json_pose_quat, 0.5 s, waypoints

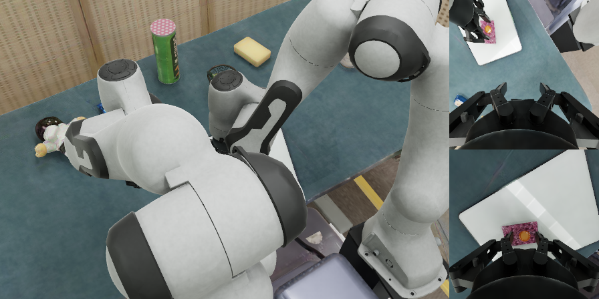R 366 31 26, -1 0 -100, -67 -74 1, 52. L 340 262 184, 1 0 -100, -83 56 -1, 76. Camera -293 346 1121, 52 -24 -82, -42 -91 0
{"right": {"position": [0.366, 0.031, 0.026], "rotation": [0.003, 0.933, -0.361, -0.002], "gripper": 0.052}, "left": {"position": [0.340, 0.262, 0.184], "rotation": [0.004, -0.470, 0.883, -0.001], "gripper": 0.076}}

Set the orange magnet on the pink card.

{"right": {"position": [0.367, 0.031, 0.085]}, "left": {"rotation": [0.004, -0.470, 0.882, -0.001]}}
